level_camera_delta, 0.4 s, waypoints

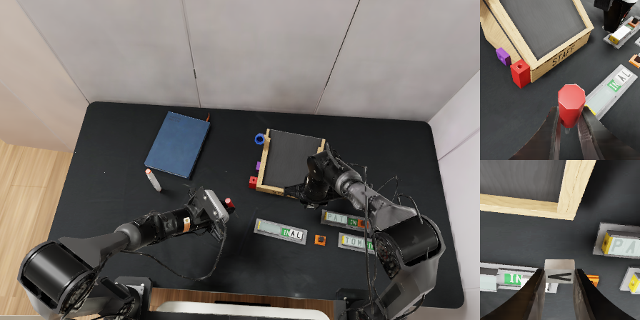R 209 924 284, 4 99 -13, 99 -5 -9, 21. L -25 870 257, 75 54 38, 54 -16 -83, 14. Camera 1012, 1 91 41, 100 -1 0

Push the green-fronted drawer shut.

R477514472492436486494 L500500500500500500486
